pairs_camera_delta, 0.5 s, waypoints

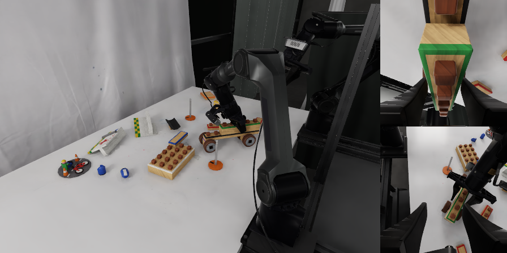R 300 -156 796, -55 83 -7, -71 -42 56, 49. L 190 -1 894, 47 71 53, -27 -46 85, 48. Camera 497, 0 -88 -47

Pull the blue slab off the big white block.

R: position x=+0 y=+1 z=+0 rotation rx=-0.1 ry=+0.0 rz=+0.1 grip=+1 | L: position x=-48 y=-44 z=-35 rotation rx=+6.4 ry=-10.0 rz=-1.6 grip=+1
